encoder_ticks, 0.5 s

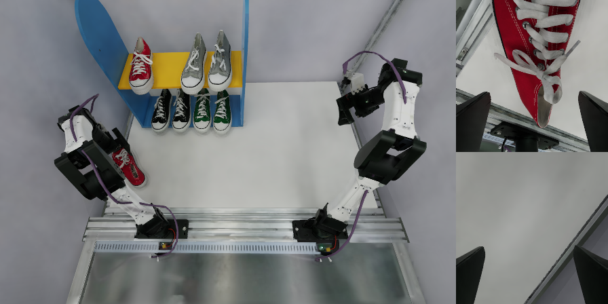R joints -23 113 115 -75 -22 -50, 398 -434 188, 39 23 -89, 50 -87 -1, 85. L joints 36 105 88 -69 0 -3, 261 496 105, 5 4 -100, 65 -76 1, 85. Camera -110 24 859, 47 3 -88, 0 -100 -3
1782,3332,3361,1194,1801,1478,85,2461,3242,3046,1264,2049,2012,85

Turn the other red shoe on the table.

1782,3332,3361,1194,1801,1478,86,2459,3282,2877,1444,2045,2006,86
